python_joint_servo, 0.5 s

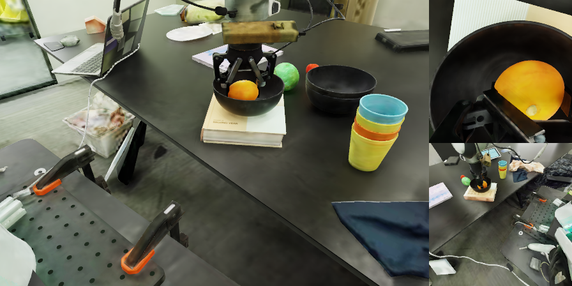R joints 2 35 3 -116 -5 149 -36, 580 54 80, -4 0 -100, -70 71 3, 68. Camera 54 -310 410, 61 53 -60, 64 -77 -3
arm.servo_j([0.041, 0.610, 0.049, -2.023, -0.087, 2.601, -0.630])
arm.gripper.move(0.068)

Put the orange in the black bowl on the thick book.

arm.servo_j([0.049, 0.644, 0.036, -2.001, -0.094, 2.651, -0.624])
arm.gripper.move(0.027)
